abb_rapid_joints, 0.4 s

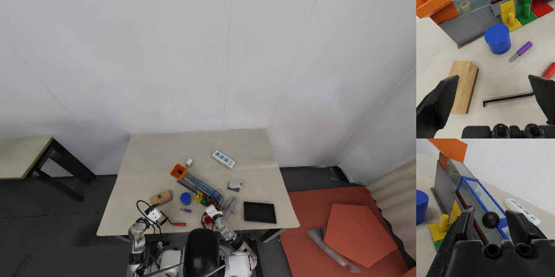R joints -14 -21 38 -22 0 21 -20, 323 -8 110, 93 38 -1, 35 -86 37, 37. L joints 21 51 43 -29 -18 28 -65, 232 250 132, 69 -44 -57, -69 -64 -34, 82. Camera -47 -39 1093, 65 4 -76, 3 -100 -3
T_ROB_R: MoveAbsJ [-14.3,-20.9,38.4,-22.0,0.4,21.1,-20.0], vmax, fine, tool0;
T_ROB_R: g_MoveTo 36.7;
T_ROB_L: MoveAbsJ [20.6,51.5,43.0,-28.7,-17.9,28.3,-64.8], vmax, fine, tool0;
T_ROB_L: g_MoveTo 81.8;

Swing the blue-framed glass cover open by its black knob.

T_ROB_R: MoveAbsJ [-14.3,-20.9,38.3,-22.1,0.8,21.1,-20.1], vmax, fine, tool0;
T_ROB_R: g_MoveTo 12.6;
